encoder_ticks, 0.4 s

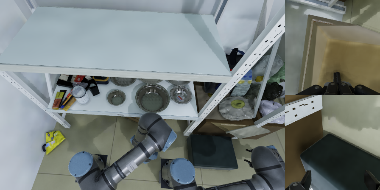R joints -166 -175 -48 -81 130 -11, 199 -901 -291, 52 57 -64, -78 1 -63, 87. L joints -139 -177 -106 75 128 63, 399 -159 -203, 92 -12 -36, -38 -10 -92, 1. Camera -88 -47 1029, 52 2 -85, 6 -100 2
156,59,1503,1123,3525,1918,87,467,40,837,2906,3504,2770,1

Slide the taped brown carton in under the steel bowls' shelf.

156,59,1503,1123,3525,1918,88,457,23,923,2879,3535,2802,0
